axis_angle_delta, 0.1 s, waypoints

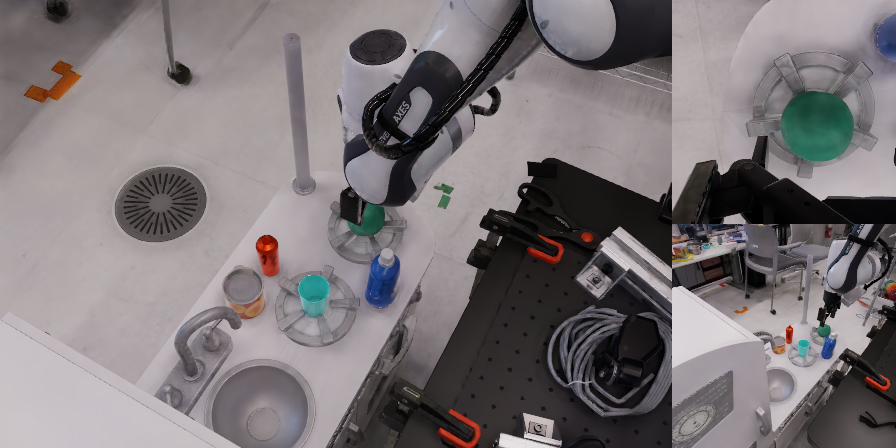R 564 -164 100, -1 -2 -100, -4 100 -2, 87. Camera 270 412 1059, 28 -45 -85, -85 -53 0

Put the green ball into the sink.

position: 0.8 -0.2 -0.8; rotation: 0.88 -0.44 -0.16 1.0
